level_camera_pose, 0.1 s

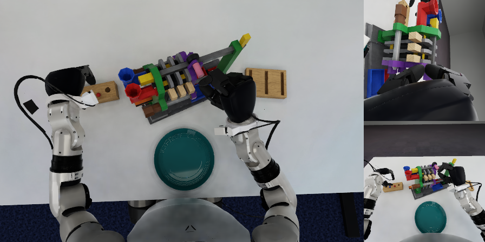R 54 494 191, -75 37 55, -14 -90 42, 0, tips -10 80 120, -10 87 118, -48 41 56. L -243 596 208, 17 97 14, 1 -15 99, 28, tips 9 59 124, 10 96 131, 47 35 55. Camera 692, 1 98 20, 100 -1 0
R513623298425537555486410542000t500500500i500500500m500500500 L439649302517597514501485599028t500500500i500500500m500500500

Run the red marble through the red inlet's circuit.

R513623298425537555486410541000 L439651302517597515498485599025
